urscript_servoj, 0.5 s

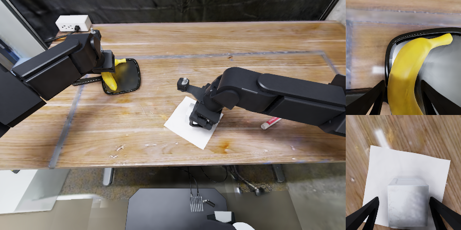R joints -52 35 80 -112 -57 -7 69, 461 -48 44, 13 32 -94, 92 -39 -1, 75. L joints 50 -37 -60 78 62 39 -64, 669 287 27, 37 4 -93, 9 -100 0, 53. Torso joints 40. Base. Camera 218 27 463, 50 0 -87, 0 -100 0
servoj([-0.9093, 0.6060, 1.3950, -1.9523, -1.0024, -0.1256, 1.2122]) # right
rq_move(65) # right
servoj([0.8755, -0.6521, -1.0481, 1.3690, 1.0819, 0.6802, -1.1190]) # left
rq_move(120) # left
set_torso([0.040])
set_base([0.000, 0.000, 0.0000])

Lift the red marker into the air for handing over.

servoj([-0.9990, 0.6974, 1.3467, -1.9977, -1.1120, 0.0243, 1.2437]) # right
rq_move(62) # right
servoj([0.8757, -0.6521, -1.0481, 1.3724, 1.0811, 0.6909, -1.1388]) # left
rq_move(116) # left
set_base([0.000, 0.000, 0.0021])
